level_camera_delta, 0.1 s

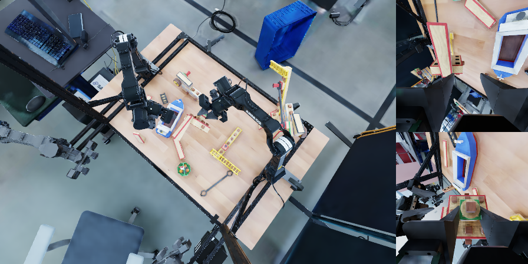R 16 912 309, -75 62 -23, 66 72 -22, 31. L -127 875 300, 66 75 -3, -64 58 51, 49. Camera 1109, 0 97 24, 100 0 0

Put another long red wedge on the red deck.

R500500500500500500469 L460540536497499520501
